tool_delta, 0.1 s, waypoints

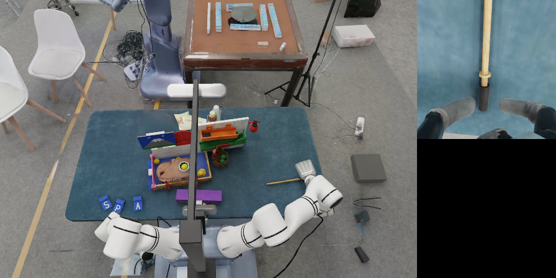R 500 1230 522, 15 99 7, -20 -4 98, 26, tips 2 97 122, -13 120 150, -15 79 83, -30 81 74, -49 81 77. L -54 1209 353, -1 43 90, 100 1 0, 43, tips 6 88 127, 26 126 147, 27 71 84, 38 80 72, 51 86 60. Camera 1290, 0 85 52, 100 0 0

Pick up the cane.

R493498505500500501501t500501499i500500500r500500500l500500500 L500500500500500500507t500501499i500499500m500500500r500500500
